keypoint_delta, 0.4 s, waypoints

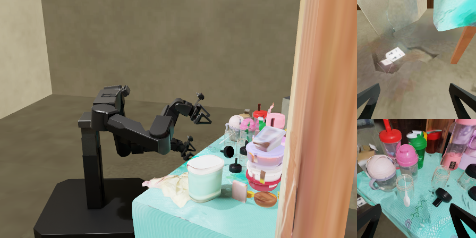R 154 661 1823, 91 42 0, 0 0 -100, 99. L 107 1076 2268, 86 50 11, 4 15 -99, 99. Base. Camera 832, 0 34 94, 100 0 0

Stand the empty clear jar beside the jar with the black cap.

R500500500500499502500501502 B510499504
